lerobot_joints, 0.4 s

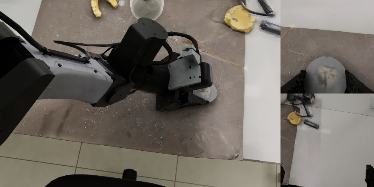R joints -12 77 99 -83 -7 -12, 281 -347 307, 48 2 -88, 3 -100 -1, 94. L joints -45 121 58 22 37 28, 259 -103 15, -2 -85 -52, -100 2 2, 45. Camera -6 3 715, 35 2 -94, 1 -100 -2
{"right_j1.pos": -12.5, "right_j2.pos": 77.2, "right_j3.pos": 98.7, "right_j4.pos": -83.3, "right_j5.pos": -6.9, "right_j6.pos": -12.3, "right_grip.pos": 100, "left_j1.pos": -45.3, "left_j2.pos": 121.3, "left_j3.pos": 58.1, "left_j4.pos": 21.9, "left_j5.pos": 37.4, "left_j6.pos": 27.7, "left_grip.pos": 47}

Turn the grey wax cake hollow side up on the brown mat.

{"right_j1.pos": -12.5, "right_j2.pos": 77.2, "right_j3.pos": 98.7, "right_j4.pos": -83.3, "right_j5.pos": -6.9, "right_j6.pos": -12.3, "right_grip.pos": 100, "left_j1.pos": -44.5, "left_j2.pos": 117.2, "left_j3.pos": 77.0, "left_j4.pos": -22.9, "left_j5.pos": 31.9, "left_j6.pos": 47.0, "left_grip.pos": 45}
